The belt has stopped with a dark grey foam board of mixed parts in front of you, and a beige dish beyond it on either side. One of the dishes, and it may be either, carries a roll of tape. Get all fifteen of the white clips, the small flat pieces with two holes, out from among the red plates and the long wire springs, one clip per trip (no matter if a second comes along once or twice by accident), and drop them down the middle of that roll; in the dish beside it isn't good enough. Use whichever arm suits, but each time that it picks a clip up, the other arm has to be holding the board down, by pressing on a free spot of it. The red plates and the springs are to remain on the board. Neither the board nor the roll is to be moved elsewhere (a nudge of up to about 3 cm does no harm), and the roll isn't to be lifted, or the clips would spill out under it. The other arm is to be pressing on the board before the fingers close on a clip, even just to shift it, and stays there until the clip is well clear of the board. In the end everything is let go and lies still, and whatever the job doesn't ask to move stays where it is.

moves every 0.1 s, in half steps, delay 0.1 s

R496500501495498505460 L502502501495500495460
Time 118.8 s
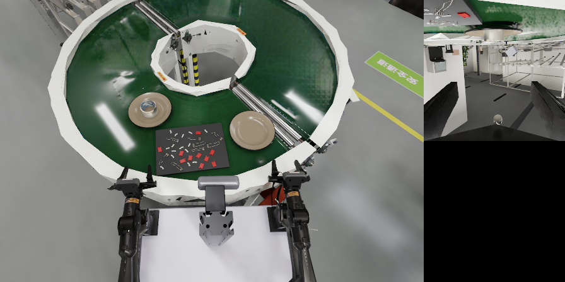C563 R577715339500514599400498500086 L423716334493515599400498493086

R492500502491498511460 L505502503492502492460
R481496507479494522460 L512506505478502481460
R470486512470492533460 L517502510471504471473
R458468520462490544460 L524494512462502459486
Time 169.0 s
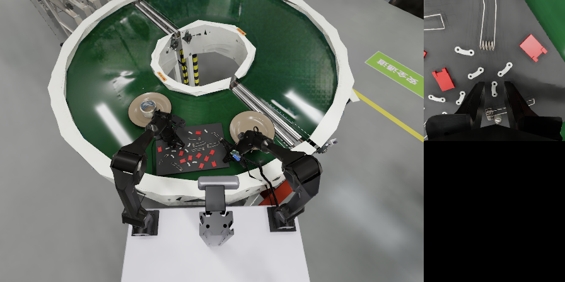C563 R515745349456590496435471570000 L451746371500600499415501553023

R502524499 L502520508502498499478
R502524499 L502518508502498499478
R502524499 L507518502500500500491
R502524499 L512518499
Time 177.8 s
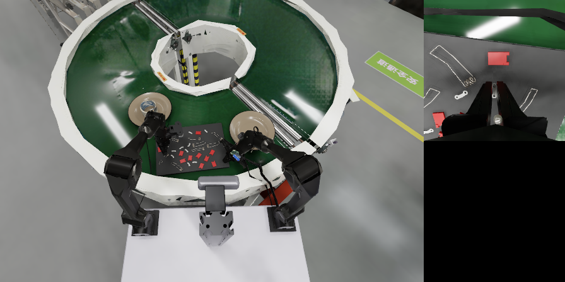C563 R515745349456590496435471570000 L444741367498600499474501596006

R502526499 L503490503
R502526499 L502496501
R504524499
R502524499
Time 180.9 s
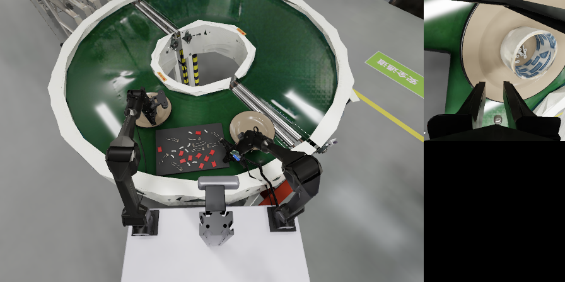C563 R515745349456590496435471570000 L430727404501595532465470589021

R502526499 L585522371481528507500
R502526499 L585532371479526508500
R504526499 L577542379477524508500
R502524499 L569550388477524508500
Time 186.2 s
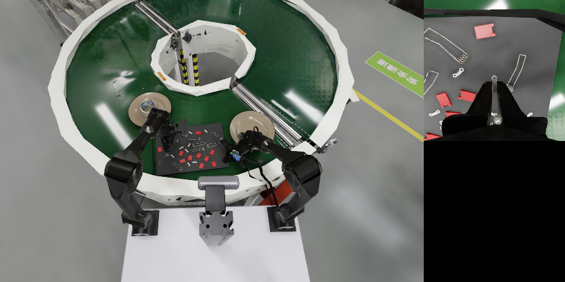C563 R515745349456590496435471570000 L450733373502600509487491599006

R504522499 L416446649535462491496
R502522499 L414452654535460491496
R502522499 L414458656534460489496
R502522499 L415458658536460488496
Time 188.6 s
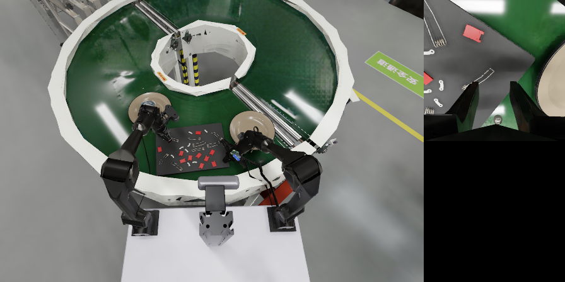C563 R515745349456590496435471570000 L444731376501599517435488575037

R504522499 L551550407480502501500
R504522499 L539548429482502501500
R502522499 L526538458484500500500
R502524499 L517528472485500500500
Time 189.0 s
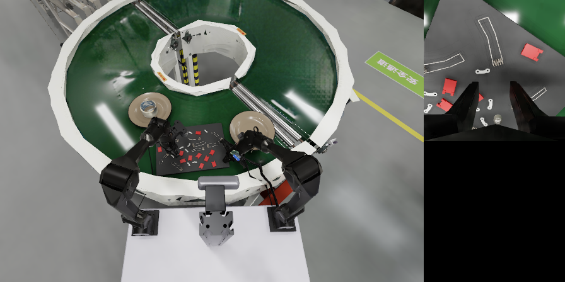C563 R515745349456590496435471570000 L452738360500600505437496578037

R504524499 L509518487490500501500
R504524499 L504518493492500502500
R502524499 L503514497
R502524499 L504512499
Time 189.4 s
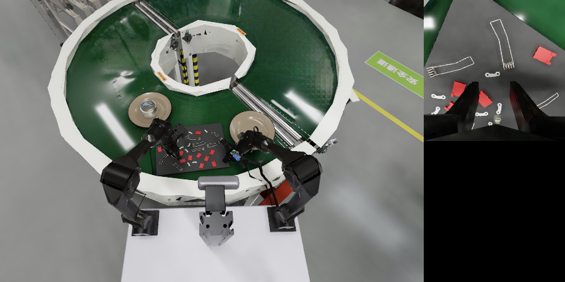C563 R515745349456590496435471570000 L453739358500600501437499577037

R504524499 L504510499
R504524499 L504510499
R502524499 L502508499
R502524499 L502504499
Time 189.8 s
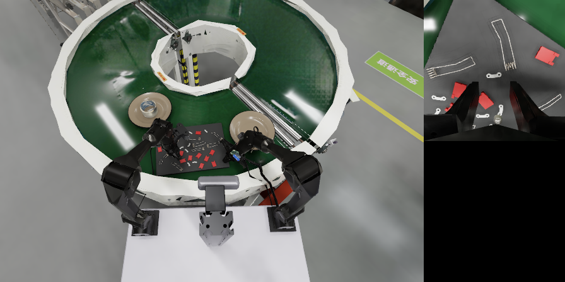C563 R515745349456590496435471570000 L453740358500600500437500578037

R504524499 L501502502
R504526499
R504526499
R504526499
R502526499
R504524499 L498512501
R504524499 L499526502502502499500
R502524499 L498532501
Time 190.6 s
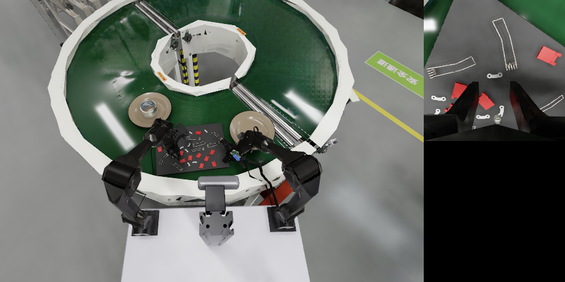C563 R515745349456590496435471570000 L454741358500600499437500578037

R502524499 L498534501
R504524499 L498528501
R504524499 L498526501
R502524499 L498524501
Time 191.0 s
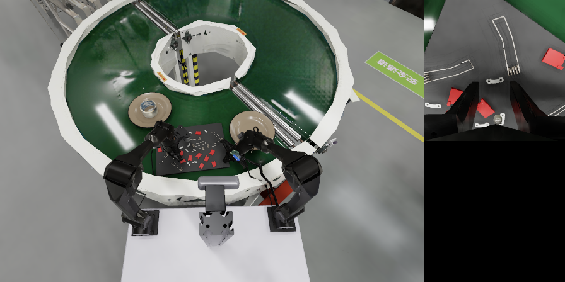C563 R515745349456590496435471570000 L454745358500600500437500578037

R502524499 L498524499
R504524499 L498520499500502500464
R504524499 L498520499500502500464
R504524499 L502520493498502499478
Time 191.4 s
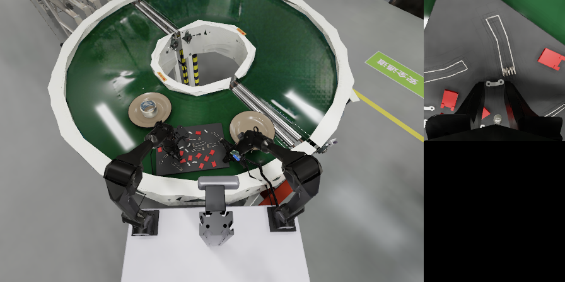C563 R515745349456590496435471570000 L453746359499600502437498578021

R502524499 L505520488496502499482
R504524499 L505520488496502499482
R504524499 L505520488496502499482
R504524499 L505482488
R504524499 L505444486
R504524499 L505448488
R504524499 L504460493
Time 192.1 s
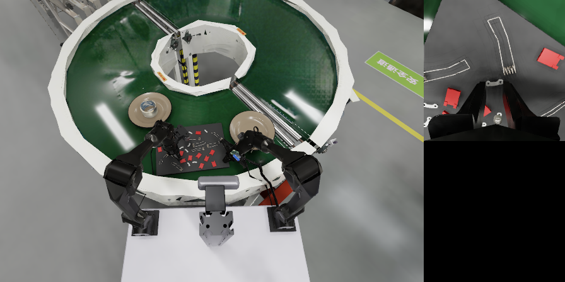C563 R515745349456590496435471570000 L453743359499600500437499578020

R502524499 L503482495
R502524499 L501492496
R504526499 L501492498
R504526499 L503492497
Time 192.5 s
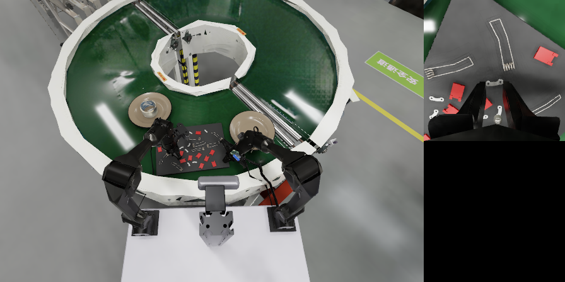C563 R515745349456590496435471570000 L453741358499600499437500578020

R504526499 L501494498
R502526499 L501496498
R504526499
R504524499
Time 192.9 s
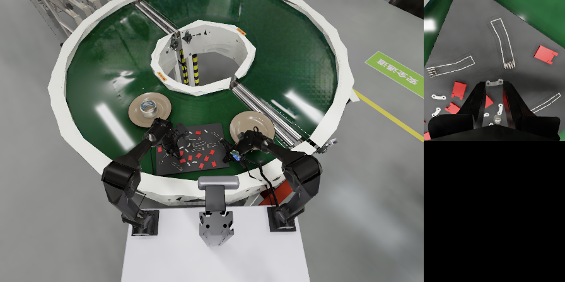C563 R515745349456590496435471570000 L453740358500600500437500578020

R502524499
R504524499
R504526499 L494492510503490497490
R504526499 L491482521507480494490
R502524499 L474464551512468492490
R504524499 L461450579518460491490
R504524499 L445442608522454488490
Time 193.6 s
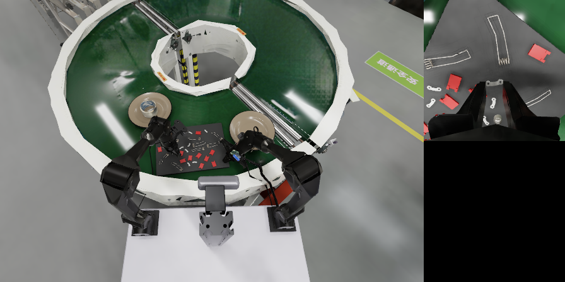C563 R515745349456590496435471570000 L452736362502600504431499572020

R502524499 L433442626523450487490
R504524499 L425452637525446485490
R504524499 L423456641527444484490
R504526499 L423458643529442484490
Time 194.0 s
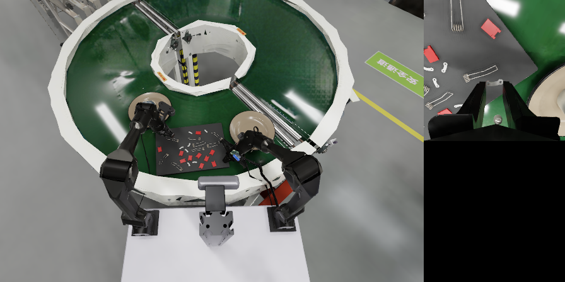C563 R515745349456590496435471570000 L442727381506598517414496551020

R502524499 L424458647531440483490
R504524499 L423458650533440483490
R504524499 L421456652536442482490
R504524499 L423460643537444484490
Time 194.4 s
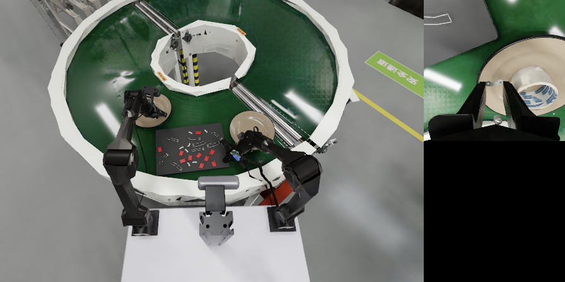C563 R515745349456590496435471570000 L430724403505595530402499522020

R502524499 L427460636537446484490
R502524499 L442466613535450484490
R504524499 L451466592534452487490
R504526499 L462466566530458490490
